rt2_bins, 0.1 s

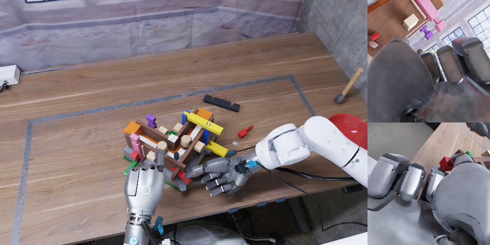R 369 3 116, -4 100 -9, 11 9 99, 22, tips -30 -141 246, -29 -173 248, -8 -135 151, 11 -139 143, 32 -146 135. L 404 80 178, 80 -17 -58, 58 -9 81, 25, tips -21 150 239, -20 182 240, 0 141 147, 18 144 139, 35 150 128. Camera 48 86 883, 55 -12 -83, -21 -98 0

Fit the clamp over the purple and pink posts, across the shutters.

0 126 128 129 128 129 130 155 127 130 129 127 125 129 128 128 128 128 128 128 128 128 128 128 128 128 128 128 128 190 128 128 128 128 128 128 128 128 128 128 128 128 128 128 128
